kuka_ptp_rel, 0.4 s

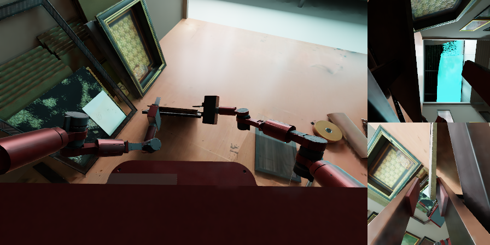R joints 143 -81 0 36 -15 27 27, 687 -73 187, 41 80 -44, -78 6 -62, 25. L joints -135 -93 16 46 52 -66 -42, 697 144 212, 99 -14 3, -3 0 100, 92. Torso joints 15. Base. Camera 95 0 908, 56 -1 -83, 1 -100 1

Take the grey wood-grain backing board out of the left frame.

R: PTP_REL {A1 -0.92, A2 0.05, A3 0.95, A4 1.25, A5 -0.01, A6 -1.14, A7 -0.99}
R: GRIP(20.5)
L: GRIP(92.0)
